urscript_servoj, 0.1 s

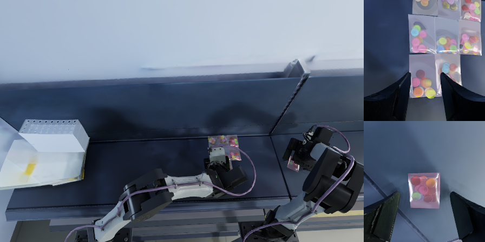R joints -37 98 51 -18 -2 -5, 270 -510 19, 36 -22 -91, -53 -85 0, 81. L joints -72 131 92 -20 -48 -63, 259 -151 35, 82 -10 -57, 0 -98 18, 47. Camera -89 15 914, 57 -2 -82, -5 -100 -1
servoj([-0.6447, 1.7026, 0.8829, -0.3144, -0.0414, -0.0822]) # right
rq_move(17) # right
servoj([-1.2583, 2.2861, 1.6052, -0.3414, -0.8370, -1.1043]) # left
rq_move(117) # left

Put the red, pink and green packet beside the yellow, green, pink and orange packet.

servoj([-0.6452, 1.7057, 0.8824, -0.3134, -0.0430, -0.0958]) # right
servoj([-1.2440, 2.2907, 1.5788, -0.3056, -0.8080, -1.0772]) # left
rq_move(155) # left
